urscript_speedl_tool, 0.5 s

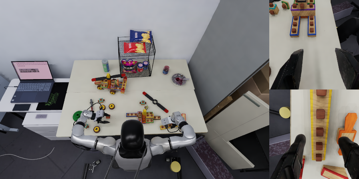R 304 1106 373, 0 100 0, -20 0 98, 45. L -174 1032 383, 86 51 2, 1 1 -100, 45. Camera 1169, 1 85 53, 100 -2 0

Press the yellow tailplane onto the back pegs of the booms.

speedl(in_tool([0.001, 0.000, 0.043, 0.00, 0.00, 0.00]), a=5) # right
rq_move(115) # right
speedl(in_tool([0.000, 0.000, 0.000, 0.00, 0.00, 0.00]), a=5) # left
rq_move(116) # left
